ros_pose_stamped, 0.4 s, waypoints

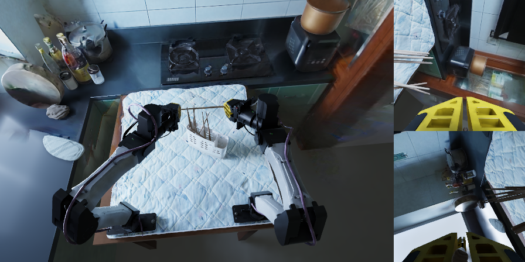R 323 -157 337, 77 58 -27, -32 -2 -95, 7. L 341 27 328, 82 -50 -27, 32 2 95, 3. Camera -190 -18 958, 55 -2 -83, -8 -100 -3
right_pose: {position: {x: 0.3232, y: -0.1570, z: 0.3374}, orientation: {x: -0.679, y: 0.416, z: -0.218, w: 0.564}}
right_gripper: {position: 0.0072}
left_pose: {position: {x: 0.3412, y: 0.0275, z: 0.3282}, orientation: {x: 0.655, y: 0.452, z: 0.246, w: 0.553}}
left_gripper: {position: 0.0033}

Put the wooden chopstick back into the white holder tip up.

right_pose: {position: {x: 0.3233, y: -0.1571, z: 0.3402}, orientation: {x: -0.674, y: 0.419, z: -0.219, w: 0.567}}
right_gripper: {position: 0.0000}
left_pose: {position: {x: 0.3416, y: 0.0267, z: 0.3324}, orientation: {x: 0.659, y: 0.444, z: 0.247, w: 0.554}}
left_gripper: {position: 0.0000}
